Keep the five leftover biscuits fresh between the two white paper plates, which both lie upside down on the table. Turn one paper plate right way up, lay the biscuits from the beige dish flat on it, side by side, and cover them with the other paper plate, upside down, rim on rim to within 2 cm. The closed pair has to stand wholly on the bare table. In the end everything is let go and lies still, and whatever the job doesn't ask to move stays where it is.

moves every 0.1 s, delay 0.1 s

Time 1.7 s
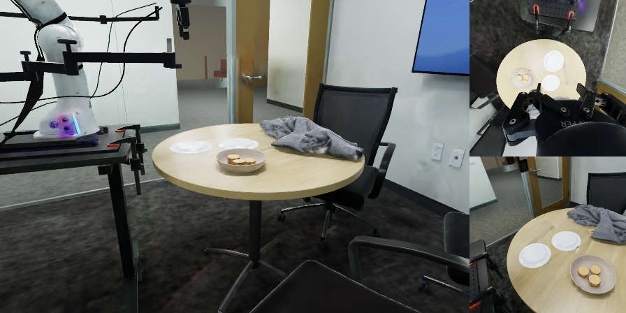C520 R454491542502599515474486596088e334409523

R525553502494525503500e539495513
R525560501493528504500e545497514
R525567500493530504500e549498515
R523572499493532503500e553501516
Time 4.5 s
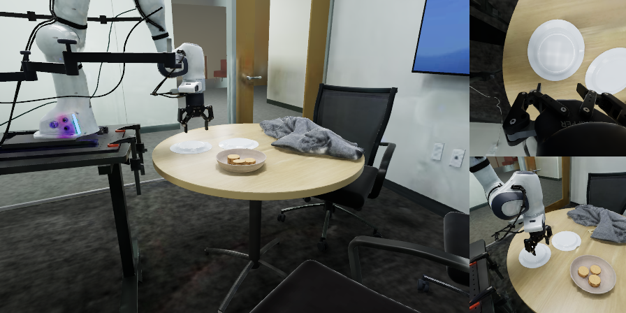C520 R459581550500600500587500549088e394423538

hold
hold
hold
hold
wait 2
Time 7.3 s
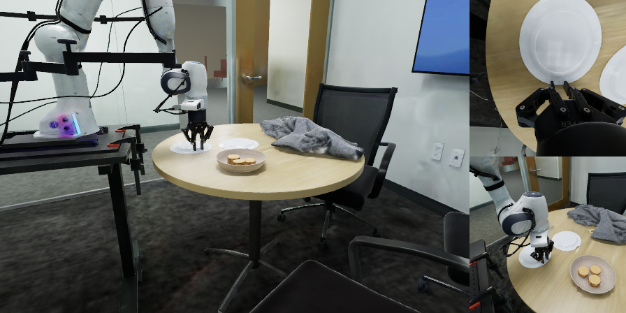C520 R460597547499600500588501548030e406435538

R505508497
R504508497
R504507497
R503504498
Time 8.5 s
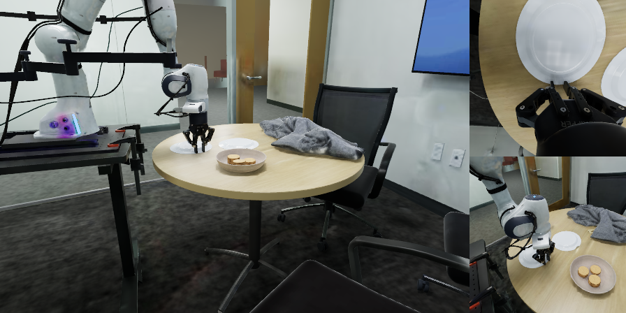C520 R462600546500600500587501550030e408437539

R499498500
R499498500
R498497505500499500500
R497495510500498500500
R496495519500496500500
R494495525500494500500
R491496534500492500500
R488497541500490500500
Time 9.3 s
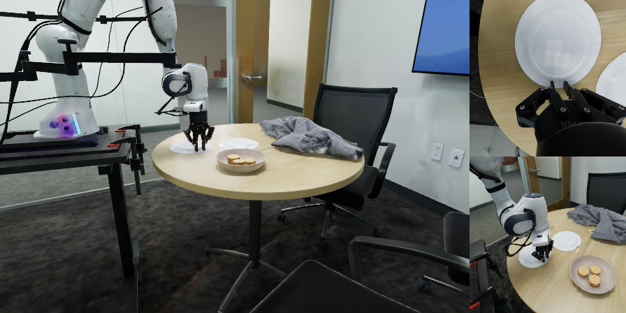C520 R462599551500600500585500553030e408437541

R488498536500491501500
R485499539500490501500
R483500540500490501500
R483500535500491501500
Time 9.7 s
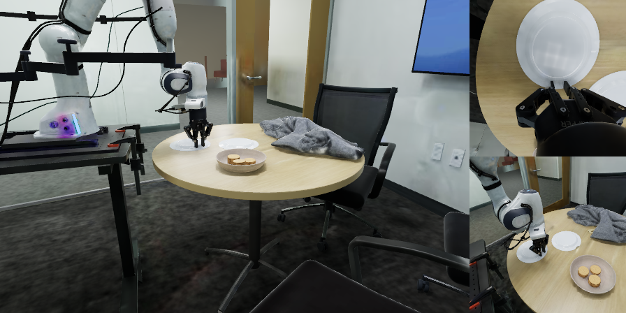C520 R460598562501600500579499561030e406436547

R480501538500490501500
R478501540500490501500
R479502535500491501500
R476502538500491501500
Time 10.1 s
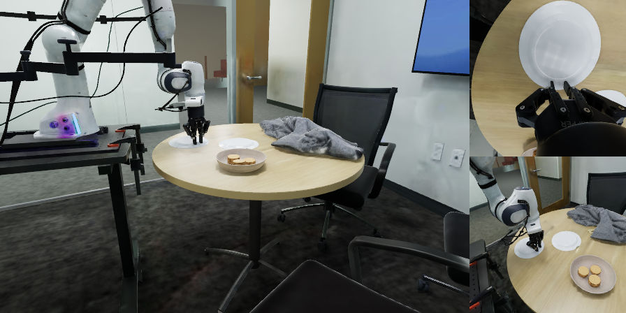C520 R457598573501600500572499570030e404436552

R474503539500491502500
R475503535500492502500
R475503532500492502500
R477503527500493502500
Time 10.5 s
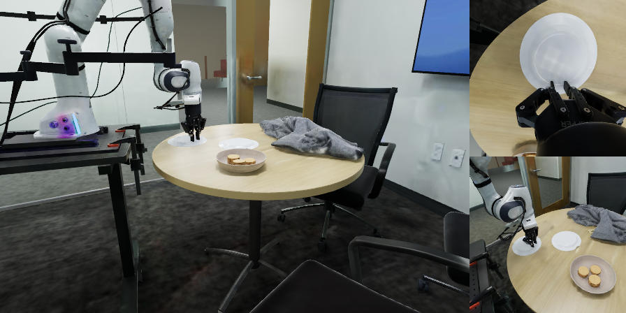C520 R452598584501600500565499576030e402436557

R480503522499494501500
R482503518499496501500
R484503515499497501500
R486503511499497501500
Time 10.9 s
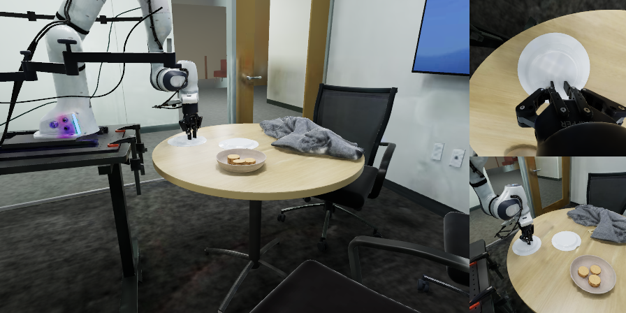C520 R447598591501600500559499580030e400436560

R489503506
R490503505
R490503505499499501500
R489503506
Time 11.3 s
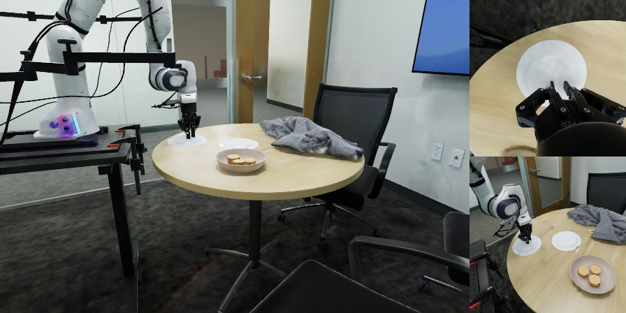C520 R446598594501600500557499582030e399436562

R489503507499498501500
R490503505
R492503503
R493503501
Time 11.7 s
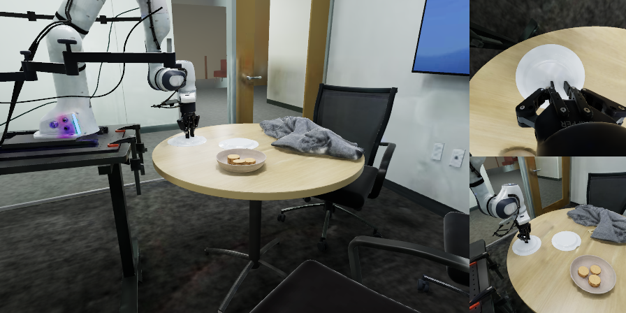C520 R444598596501600500555499583030e398436563

R494503500
R494503499
R494503499
R494503499
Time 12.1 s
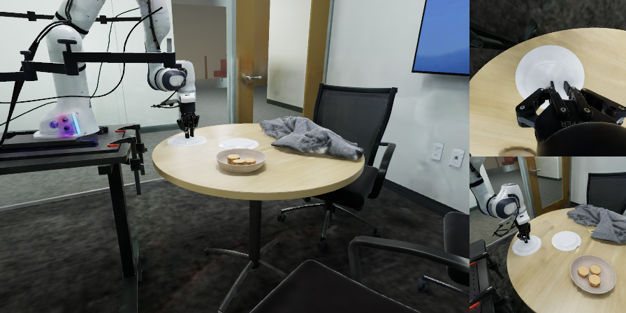C520 R444598596501600500555499583030e398436563

R495503499
R495503498
R495503498
R495503498
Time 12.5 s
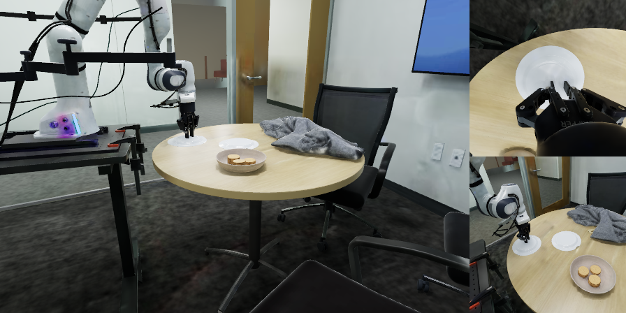C520 R444598596501600500556499583030e398436563

R496503498
R496503498
R496503498
R496503498
R496503498
R496503498
R496503498
R496497498
R496491498
R504484487500504502500
R512477477500508501500
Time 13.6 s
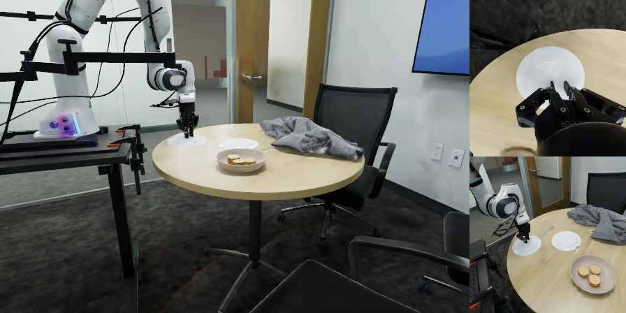C520 R443597596500600499556501583030e398435563

R518475475501509500500
R527477471502510499500
R530481469503511498500
R527486474503509498500
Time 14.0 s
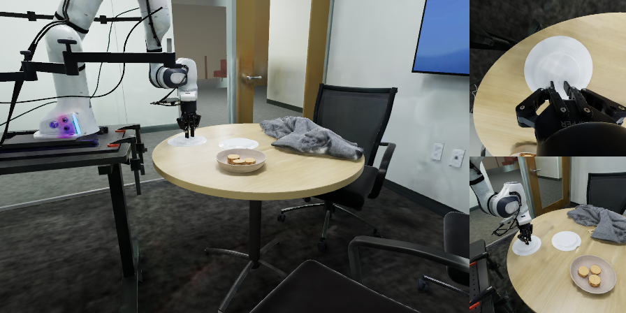C520 R446595587498600497562503578030e399433558

R528489473503509498500
R528490475502508498500
R528490476502508498500
R525490484502505498500
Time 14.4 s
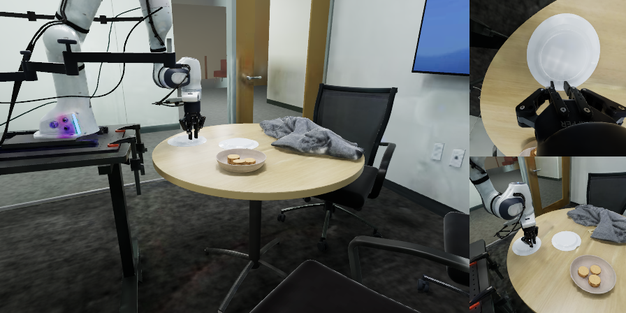C520 R451594578498600498570503571030e400433553

R523497492502502498500
R521503500
R520507504
R520510505
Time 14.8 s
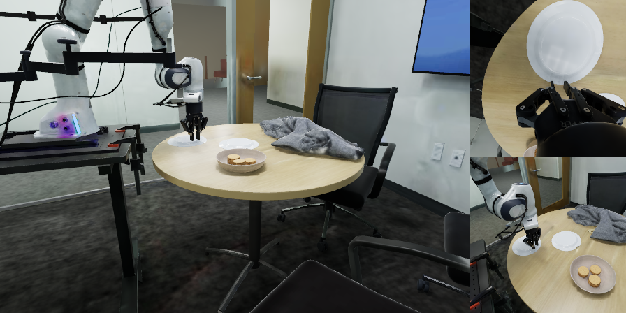C520 R454595574498600498573503568030e402433551

R520509505502499498500
R519508504502499497500
R518506504502499497500
R517504504503499497500
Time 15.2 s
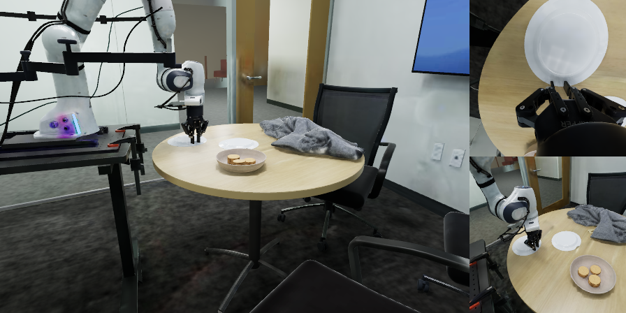C520 R454598574497600498573504568030e404436552

R516503503503499496500
R514502502503499496500
R514501502503499496500
R514501502503499496500
R514501502503499496500
R514501502503499496500
R514501502503499496500
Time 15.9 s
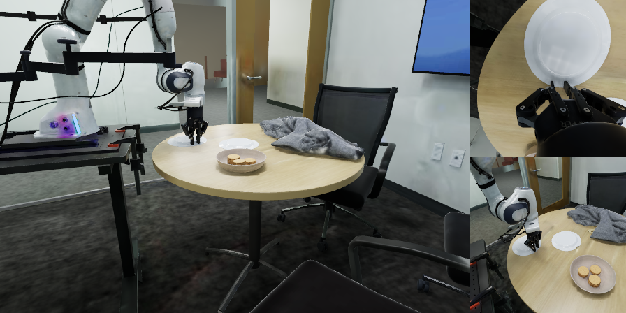C520 R454599574497600498573504568030e405437552

R513501502502499497500
R510501501
R508500500
R506500500
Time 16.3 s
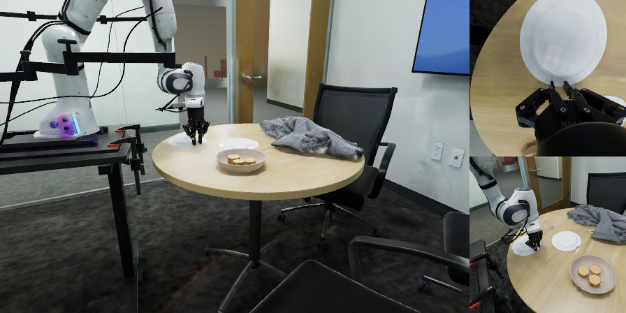C520 R456599575499600500573501569030e405437552

R503500500
hold
hold
hold
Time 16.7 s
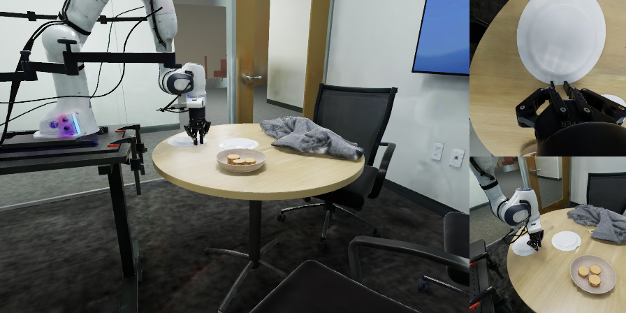C520 R457600575500600500572500569030e406438553

hold
R497497505
R495496509500498500500
R492496517500496500500
R488496525500494500500
R482496537500491500500
R477496543500489500500
R478496540500490500500
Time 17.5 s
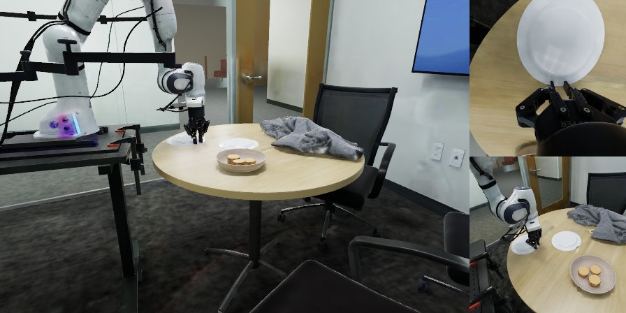C520 R455599581500600500569500573030e404438555

R478497536499491500500
R479498530499492500500
R481498525499493500500
R482498521499495501500
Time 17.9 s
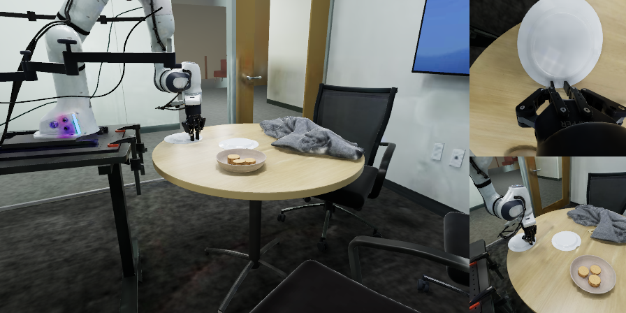C520 R451599591500600501562499579030e402438560

R484498517499496501500
R485499515499497501500
R487499511
R487499511499498501500
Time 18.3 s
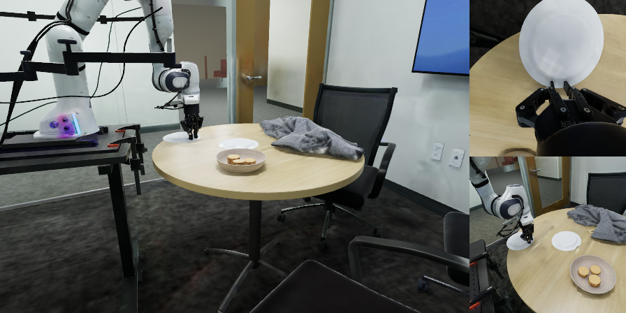C520 R449599595500600501558499581030e401438562

R487499511
R486499512499498501500
R485499513499497501500
R486499511
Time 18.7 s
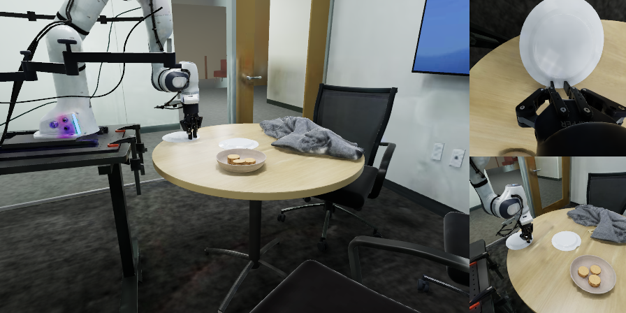C520 R447599596500600501556499583030e400438563

R488499509
R489499506
R490499505
R490499505
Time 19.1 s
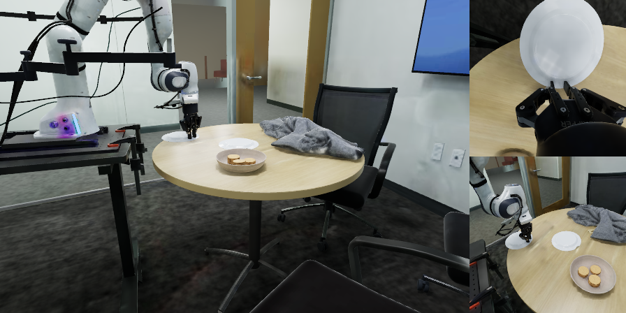C520 R447599598500600501555499584030e400438564

R490499505
R490499504
R491499503
R492499502
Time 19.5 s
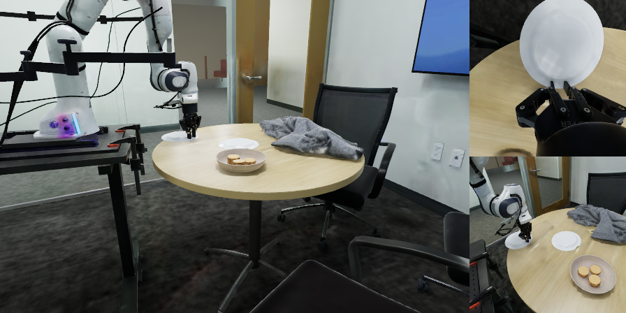C520 R446599599501600501555499584030e400438564

R493500500
R494500499
R495500498
R496500498
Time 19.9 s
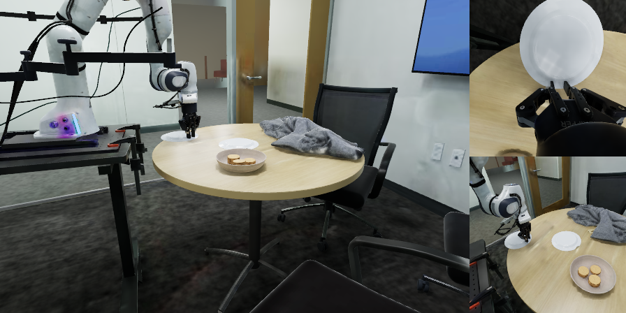C520 R445599599500600500555500584030e400437564

R496500498
R497500497
R497499497
R497499497
R498499497
R499500498
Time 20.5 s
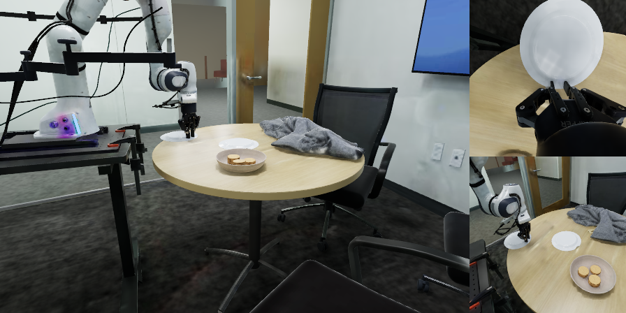C520 R444599599500600500555500584030e399437564

R500500498
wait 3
R501500499
R501500499
R502500499
R502500499
R502500499
R502496499
R502492499
R501480499
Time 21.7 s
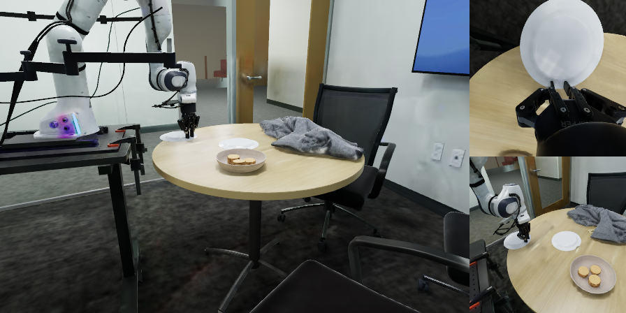C520 R444599599499600500555500584030e399437564

R502468499
R500464505495495498500
R497463511489490497500
R492468517484486496500
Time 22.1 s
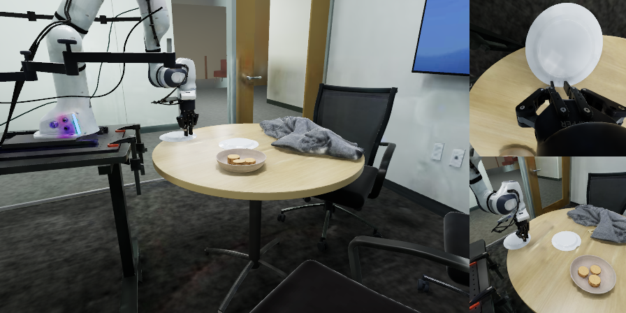C520 R442594598498600496553505585030e396434564

R489474523482485496500
R489481526482484496500
R491486526482483496500
R493490525481483496500
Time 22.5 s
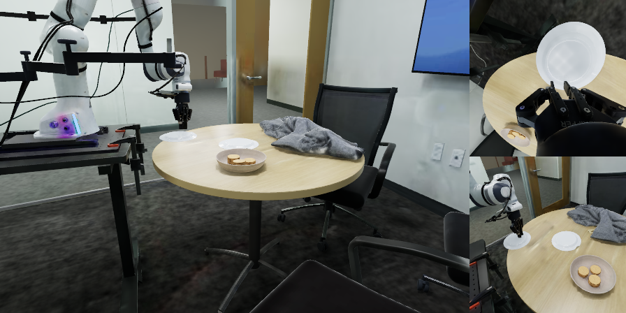C520 R435588601502597477539521590030e386430570

R494493526481483496500
R494496528481483496500
R494499529481483496500
R493500530481483497500
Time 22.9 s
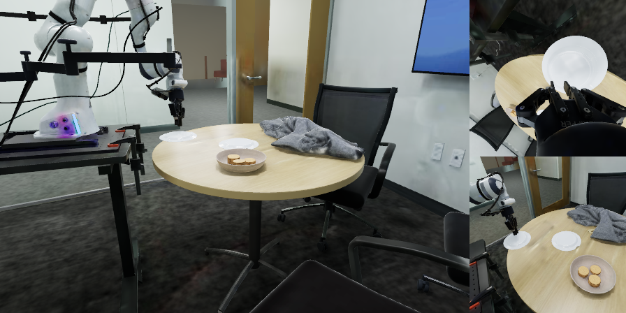C520 R429585605510590458524539589030e379431577

R492501531481482497500
R491502532482482497500
R489503533482482498500
R488504534481482499500
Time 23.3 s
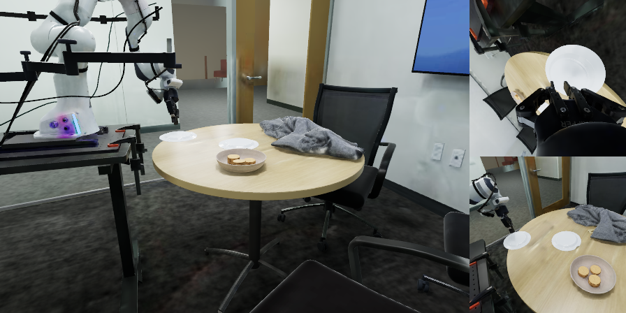C520 R424583609521579442511557581030e374436585

R487506534481482499500
R487508535481481500500
R486511534480481501500
R486514534480481502500
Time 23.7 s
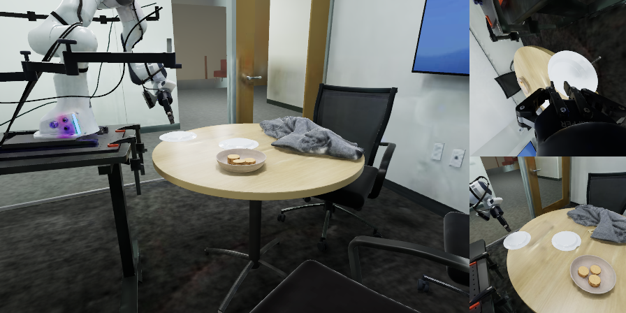C520 R419582615534565432501572569030e368443594

R486516534479482502500
R486519534479482502500
R485521534479482502500
R486523533480483503500
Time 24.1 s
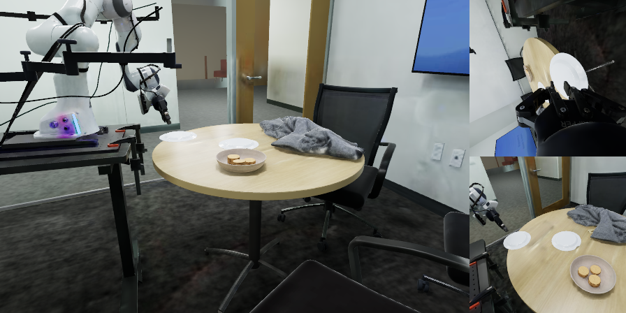C520 R415583620548548427493585551030e362453602

R487523530482485503500
R489522527485488503500
R493518522490492504500
R494516520492493504500
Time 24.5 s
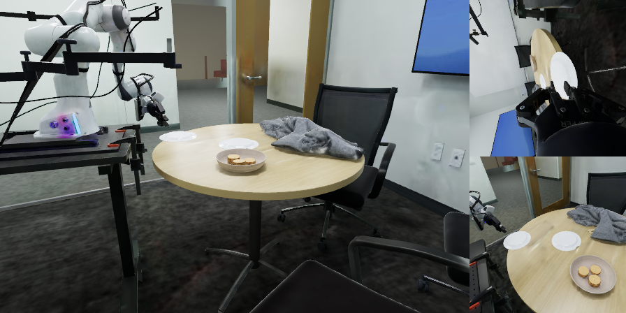C520 R411587625559534427488593534030e356465608

R495514519492494505500
R493514518492494505500
R491515518492494505500
R490516518492493504500
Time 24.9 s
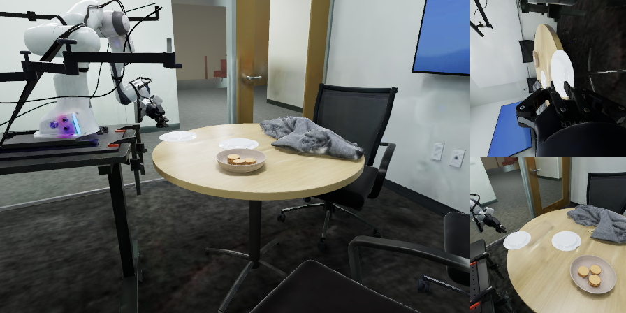C520 R411588627563529428487596526030e354470609

R490516517493494504500
R492514514495496504500
R494513512496498505500
R496511511498499505500
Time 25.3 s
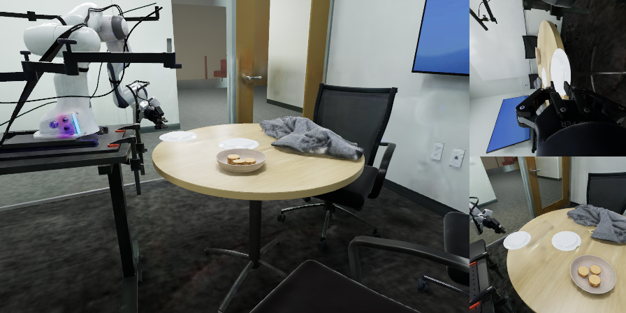C520 R409590629567524430487597520030e351474611

R496510510498499505500
R496510510499499505500
R496509508499500505500
R496508505500500503500
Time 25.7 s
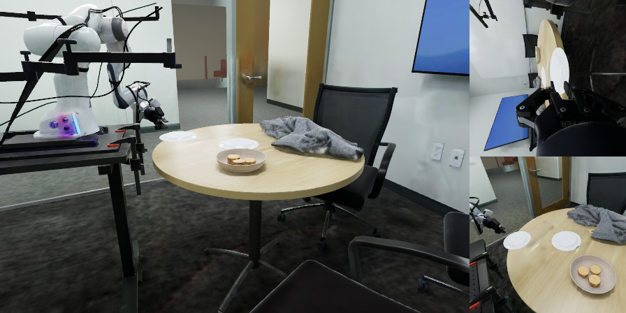C520 R409591631567524430484597519030e351476611

R497506502
R498503499
R499501498
R499500498
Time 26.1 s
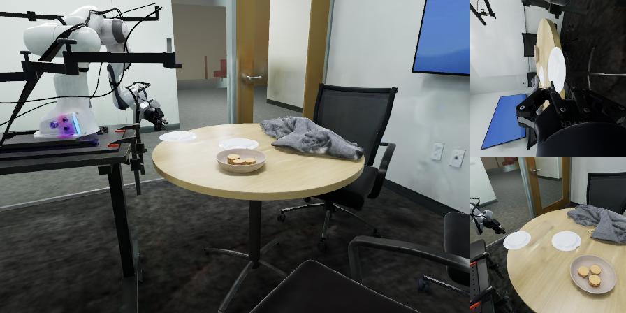C520 R408592632568525431483597518030e351478611

R499500498
R499500498
hold
hold
hold
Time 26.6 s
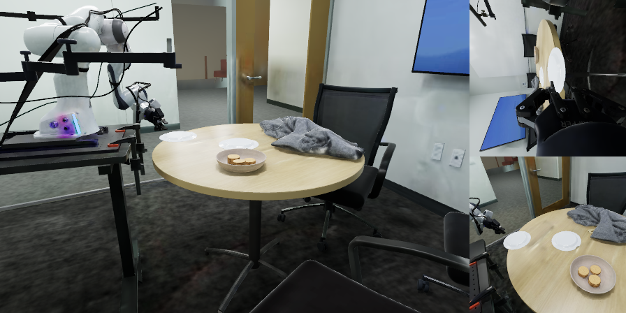C520 R408593632567525430483597518030e351478611

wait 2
R502509498
R504519495
R509523491
R512525487
R516522484
R519517484
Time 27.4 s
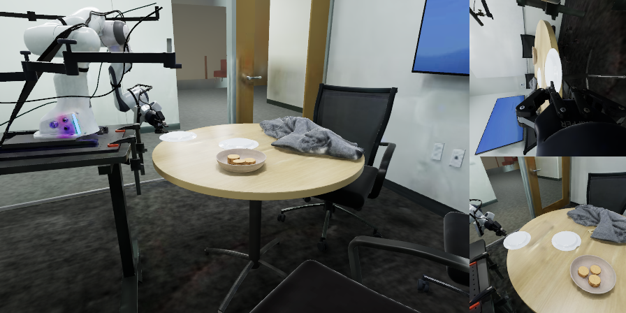C520 R409597629566526429481596518030e353480611

R519512485
R518508487500498498500
R514504491500497498500
R510502496500497497500
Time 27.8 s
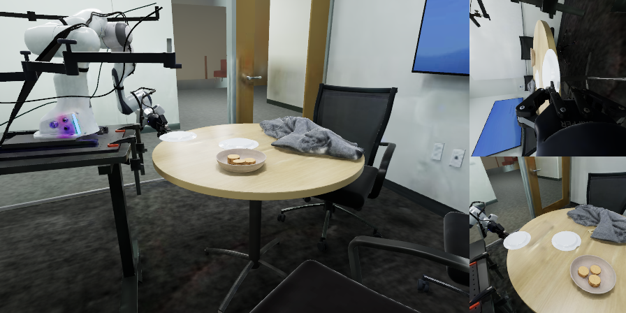C520 R413601625564527428480596519030e355481611

R508501499501496497500
R506501500501496497500
R506500501501496497500
R506500501500496497500
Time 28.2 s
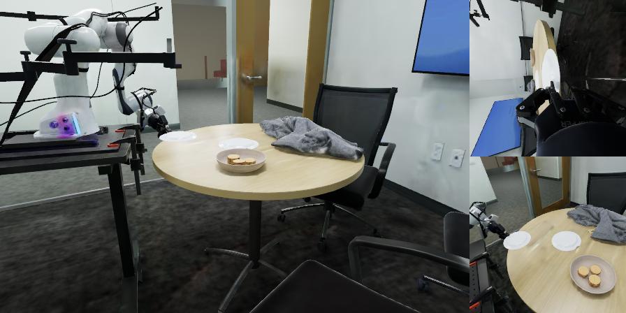C520 R414601624564527428480596519030e356481611

R505499500500497497470
R503499500500498498470
R501499501500498499473
R500499501500499499483
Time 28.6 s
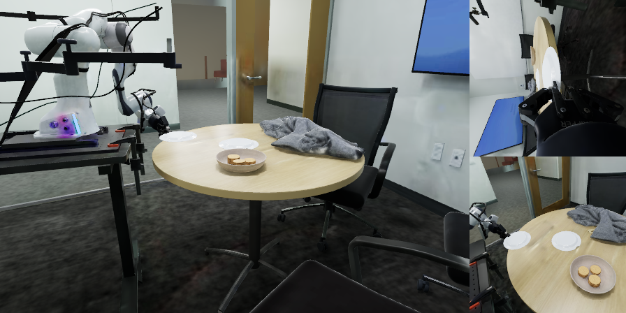C520 R415601624566526429482597519013e355481611

R500500501500499500490
R499501501501500500491
R499502501501501501491
R499502501
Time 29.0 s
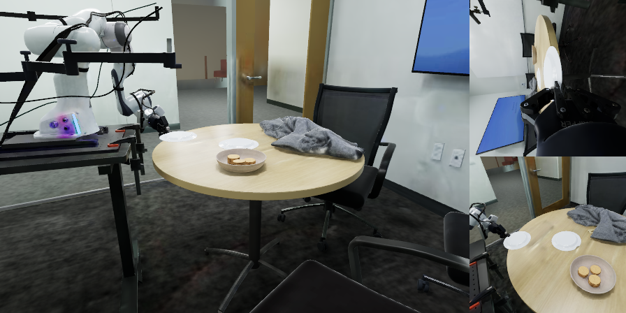C520 R415600624567525430483597518009e354480611

R499502501
R499502501
R499502501
R501492500
R502482498
R504460492501502501491
R506440485500504501492
R510427472500506501493
R513421459499508501494
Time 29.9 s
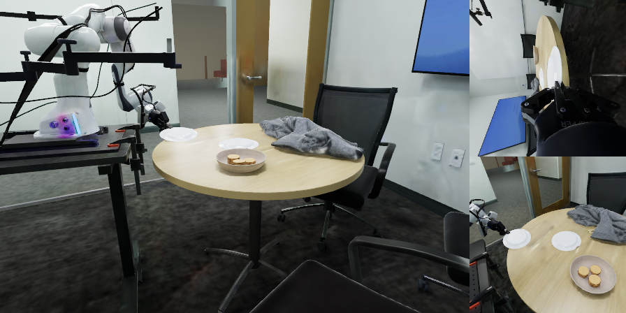C520 R417592624566526429484597520005e355473610

R509440462498506502500
R510446451497507502500
R512450444497507502500
R514457443494505507500
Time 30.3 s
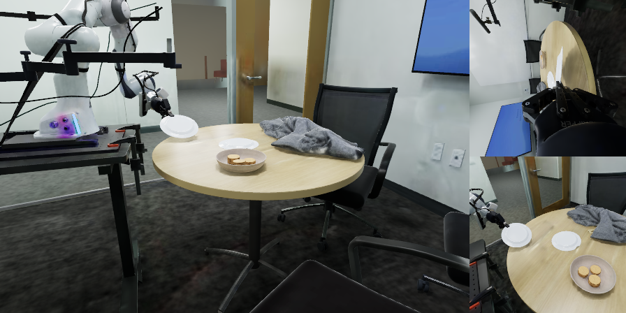C520 R421575616561527425485596522001e358457604

R514462446492503513500
R513470453489499519499
R512476458488496523499
R511481461486495525499
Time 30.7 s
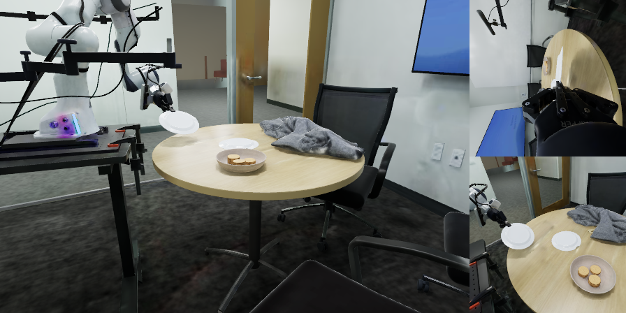C520 R426567602555528421476595517001e363446598

R511484463486494526499
R511486464485494527499
R511488464486494527499
R508489474479488537499
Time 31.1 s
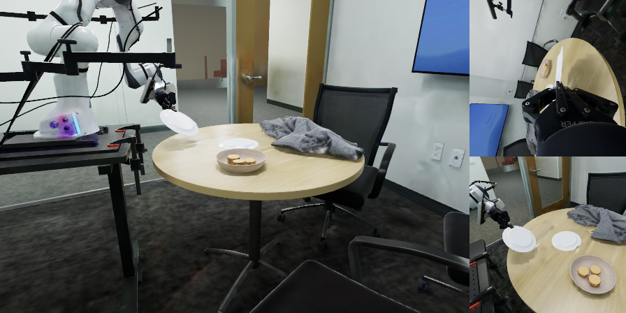C520 R430565592551532420453588505001e367440592

R504489483472483546499
R500490492467479553499
R499490496465477556499
R499489497463476557499
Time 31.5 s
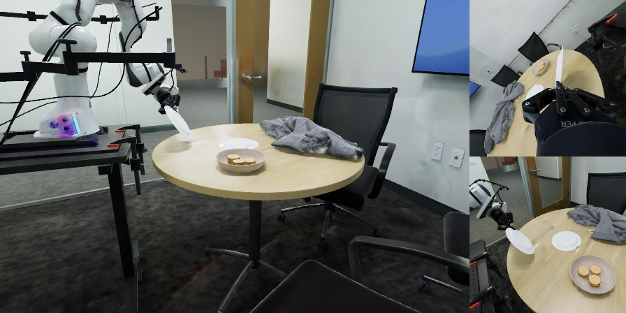C520 R431565588549534420421557476001e371438589

R501488495462475557499
R501487495462475557499
R502487495462475557499
R502486495461476557499
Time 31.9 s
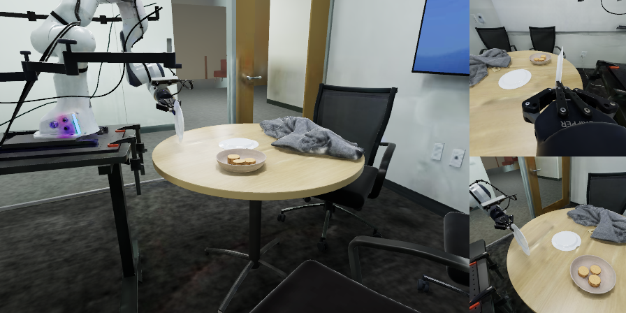C520 R431566588549535421416494445001e374438587

R502486495461476557499
R502486495461476557499
R502487496461475558499
R506500490469479547499
